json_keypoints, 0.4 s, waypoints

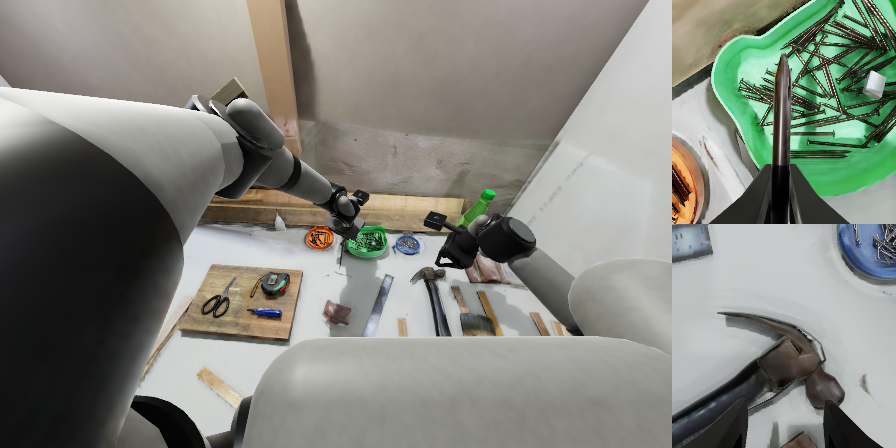R 421 -223 109, 20 25 -95, 79 -62 0, 34. L 542 17 79, 35 -25 -90, -59 -81 -1, 8. Base. Camera 65 62 612, 70 0 -72, 0 -100 0
{"right": {"points": [396.6, -252.4, 222.5, 399.2, -206.2, 108.6, 441.8, -239.5, 108.8]}, "left": {"points": [499.7, 46.9, 187.2, 533.4, 6.1, 78.6, 549.9, 28.7, 78.8]}, "base": [0.0, 0.0, 0.000]}

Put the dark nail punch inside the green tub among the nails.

{"right": {"points": [396.6, -252.5, 222.5, 399.0, -206.0, 108.6, 442.3, -240.1, 108.9]}, "left": {"points": [528.4, 8.8, 190.1, 552.6, -37.4, 81.5, 568.9, -24.6, 81.6]}}
